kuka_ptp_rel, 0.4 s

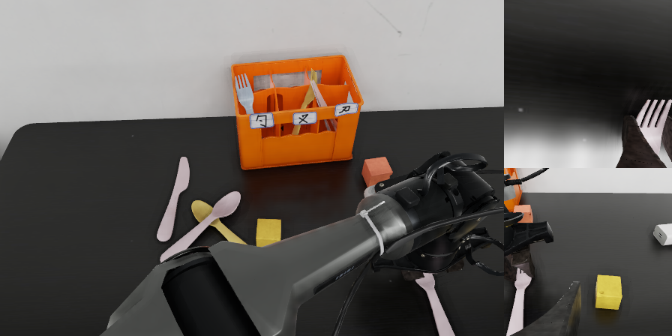R joints -5 -1 2 -3 24 1, 170 -317 126, 92 -11 -38, -10 -99 5, 100. L joints -59 144 -131 4 66 -70, 296 -178 16, 16 -18 -97, 10 -98 20, 23. Camera 18 38 558, 66 2 -75, -1 -100 -4

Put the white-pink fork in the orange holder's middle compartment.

L: PTP_REL {A1 0.81, A2 -4.83, A3 1.80, A4 1.67, A5 -3.17, A6 3.12}
L: GRIP(19.4)
